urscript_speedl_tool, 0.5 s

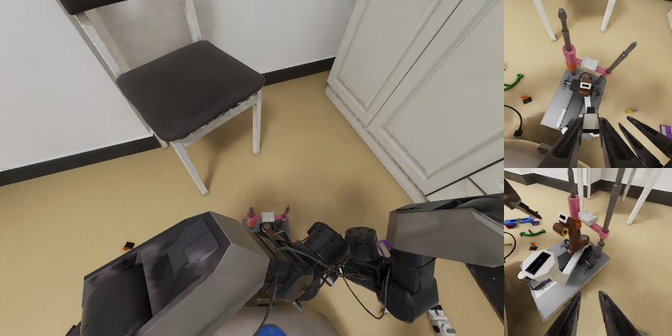R 184 618 74, -42 83 37, 63 -3 78, 22. L 88 541 59, 4 95 31, 91 -16 38, 19. Camera 823, 0 86 51, 100 0 0

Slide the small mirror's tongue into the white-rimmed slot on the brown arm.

speedl(in_tool([0.000, 0.000, 0.000, 0.00, 0.00, 0.00]), a=5) # right
rq_move(196) # right
speedl(in_tool([0.019, -0.014, 0.002, 0.13, 0.41, 0.33]), a=5) # left
rq_move(244) # left
